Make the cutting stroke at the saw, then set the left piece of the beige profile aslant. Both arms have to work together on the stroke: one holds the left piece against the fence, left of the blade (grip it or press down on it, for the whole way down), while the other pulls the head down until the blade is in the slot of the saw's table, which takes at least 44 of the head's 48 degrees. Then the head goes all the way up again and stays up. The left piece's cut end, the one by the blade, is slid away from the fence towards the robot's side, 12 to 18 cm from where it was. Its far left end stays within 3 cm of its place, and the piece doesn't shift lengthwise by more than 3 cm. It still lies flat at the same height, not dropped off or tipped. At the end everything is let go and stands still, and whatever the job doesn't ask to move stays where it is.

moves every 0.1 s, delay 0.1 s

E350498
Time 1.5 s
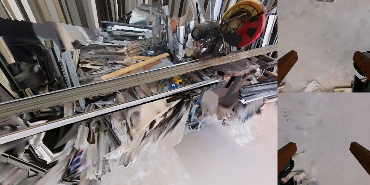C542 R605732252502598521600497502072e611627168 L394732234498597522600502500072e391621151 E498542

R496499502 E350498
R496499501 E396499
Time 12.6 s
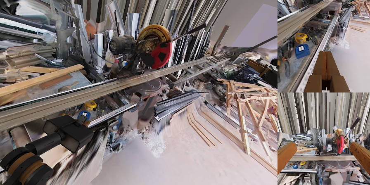C535 R623517378427495568568500573072e695526253 L485629346538544581591500458000e441621216 E470542

B517491500
B517490500
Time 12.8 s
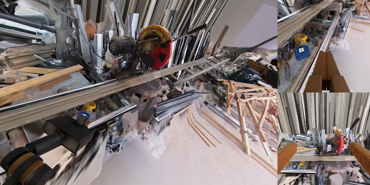C535 R623517378427495568568500573072e695526253 L485629346538544581591500458000e441621216 E470542

B517490499
B517490499
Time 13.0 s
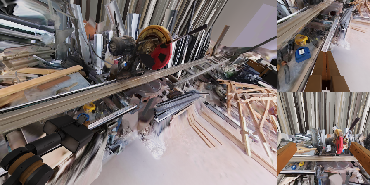C535 R623517378427495568568500573072e695526253 L485629346538544581591500458000e441621216 E470542

B517490500
B517491499
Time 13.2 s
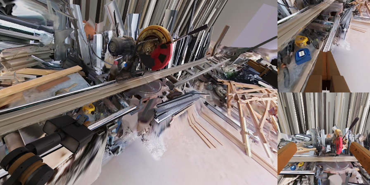C535 R623517378427495568568500573072e695526253 L485629346538544581591500458000e441621216 E470542

B517491499
B518491499
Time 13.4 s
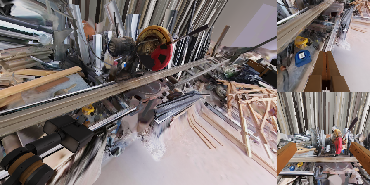C535 R623517378427495568568500573072e695526253 L485629346538544581591500458000e441621216 E470542

B518491500
B518490500
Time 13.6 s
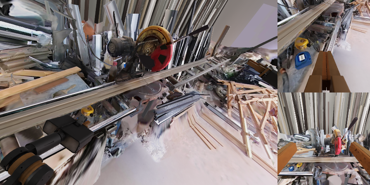C535 R623517378427495568568500573072e695526253 L485629346538544581591500458000e441621216 E470542

B517490499
B517490499
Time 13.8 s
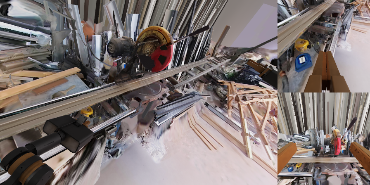C535 R623517378427495568568500573072e695526253 L485629346538544581591500458000e441621216 E470542

B517490499
B517491499
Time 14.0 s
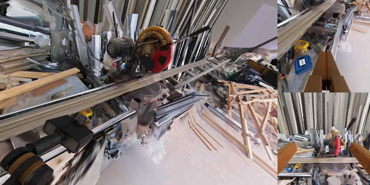C535 R623517378427495568568500573072e695526253 L485629346538544581591500458000e441621216 E470542

B517491500
B517491500
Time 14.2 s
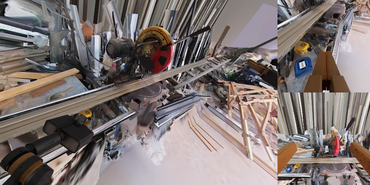C535 R623517378427495568568500573072e695526253 L485629346538544581591500458000e441621216 E470542

B517491499
B517490499
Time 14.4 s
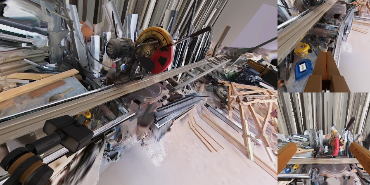C535 R623517378427495568568500573072e695526253 L485629346538544581591500458000e441621216 E470542

B517490499
B518490499
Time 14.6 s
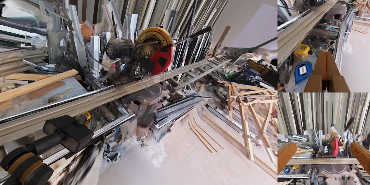C535 R623517378427495568568500573072e695526253 L485629346538544581591500458000e441621216 E470542

B518491500
B518491500
